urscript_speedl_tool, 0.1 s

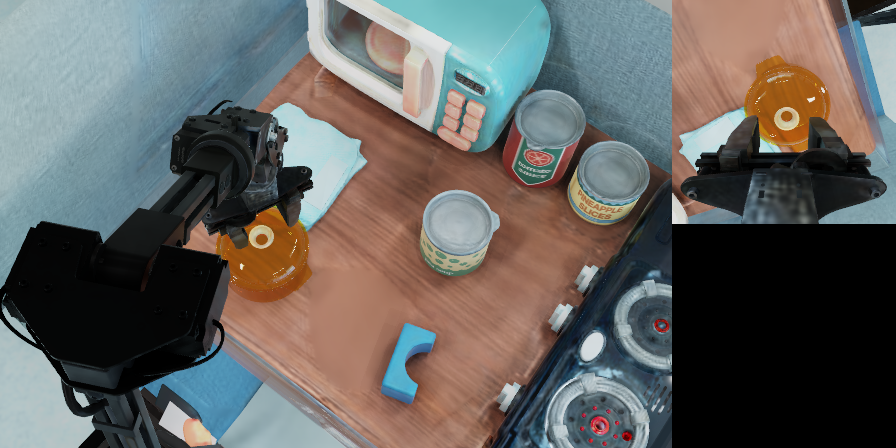R -67 805 368, 0 100 0, -89 0 -46, 41. Camera 900, 0 91 41, 100 0 0

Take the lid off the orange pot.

speedl(in_tool([-0.006, -0.002, -0.004, 0.00, 0.00, 0.00]), a=5)
rq_move(68)
